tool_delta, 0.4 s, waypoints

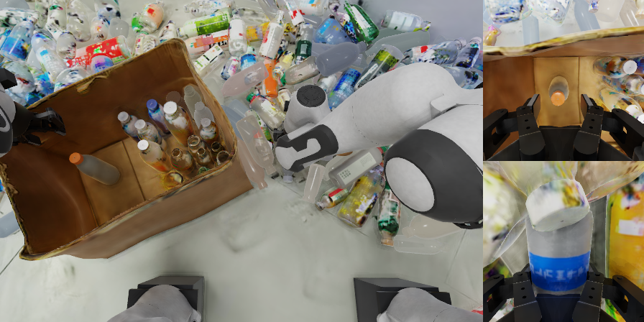R 160 917 339, 1 100 0, 99 -1 -12, 50. L -471 602 246, -5 99 12, 91 0 41, 52. Camera 938, -1 96 29, 100 1 0

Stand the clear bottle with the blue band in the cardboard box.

R484497490501499500459 L499559399483489506500
